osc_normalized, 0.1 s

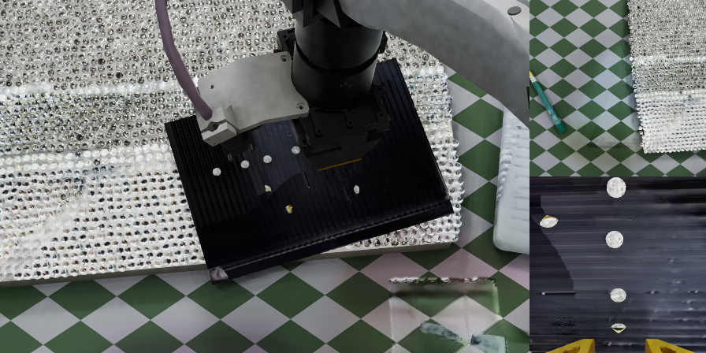R 317 -30 53, -4 3 -100, 96 29 -3, 21. L 267 279 318, 46 2 -89, 2 -100 -1, 94. Camera 8 5 718, 38 1 -93, 0 -100 -1

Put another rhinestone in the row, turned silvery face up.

[-0.003, -0.001, -0.001, 0.000, 0.000, 0.000, 0.57, 0.000, 0.000, 0.000, 0.000, 0.000, 0.000, -1.00]
